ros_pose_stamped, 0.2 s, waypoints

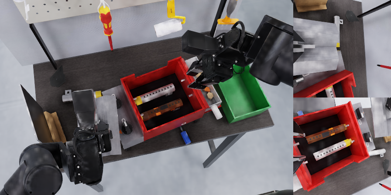R 467 -172 213, 12 44 -89, 97 -24 1, 35. L 406 113 188, 58 -7 -81, -12 -99 0, 6. Camera 142 44 953, 38 -10 -92, -25 -97 0
right_pose: {position: {x: 0.4668, y: -0.1719, z: 0.2134}, orientation: {x: -0.764, y: -0.600, z: -0.190, w: 0.141}}
right_gripper: {position: 0.0353}
left_pose: {position: {x: 0.4064, y: 0.1131, z: 0.1881}, orientation: {x: 0.951, y: -0.056, z: 0.304, w: 0.020}}
left_gripper: {position: 0.0061}

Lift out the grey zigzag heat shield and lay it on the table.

right_pose: {position: {x: 0.4691, y: -0.1529, z: 0.2061}, orientation: {x: -0.742, y: -0.632, z: -0.173, w: 0.140}}
right_gripper: {position: 0.0363}
left_pose: {position: {x: 0.4009, y: 0.1254, z: 0.1791}, orientation: {x: 0.954, y: -0.008, z: 0.300, w: 0.005}}
left_gripper: {position: 0.0000}
